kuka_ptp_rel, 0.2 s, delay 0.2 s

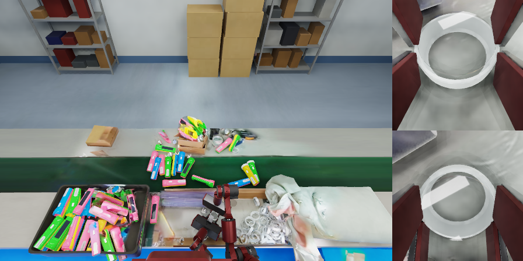R joints 130 -109 -90 -82 -17 123 33, 430 -163 32, 0 0 -100, -50 -86 0, 47. L joints -66 -133 148 -82 59 56 -20, 402 -147 18, 65 -38 -66, -50 -86 -1, 49. Camera -55 -43 1267, 69 -1 -72, -1 -100 0

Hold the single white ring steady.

R: GRIP(61.9)
L: GRIP(46.4)
